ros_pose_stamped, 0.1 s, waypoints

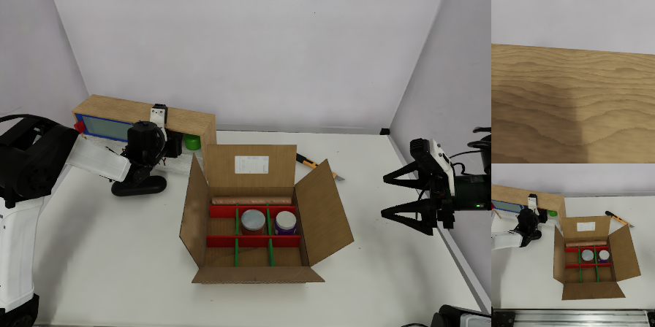R 190 -279 274, 30 85 -42, -94 33 0, 85. L 553 215 125, 96 -14 -24, -14 -99 2, 64. Camera -183 -18 678, 74 0 -67, 2 -100 2
right_pose: {position: {x: 0.1900, y: -0.2787, z: 0.2739}, orientation: {x: -0.488, y: 0.687, z: 0.309, w: 0.441}}
right_gripper: {position: 0.0852}
left_pose: {position: {x: 0.5525, y: 0.2148, z: 0.1248}, orientation: {x: 0.786, y: -0.047, z: 0.614, w: 0.050}}
left_gripper: {position: 0.0643}

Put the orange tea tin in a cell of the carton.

right_pose: {position: {x: 0.1898, y: -0.2784, z: 0.2747}, orientation: {x: -0.488, y: 0.686, z: 0.309, w: 0.442}}
right_gripper: {position: 0.0860}
left_pose: {position: {x: 0.5511, y: 0.2139, z: 0.1223}, orientation: {x: 0.791, y: -0.058, z: 0.606, w: 0.050}}
left_gripper: {position: 0.0652}
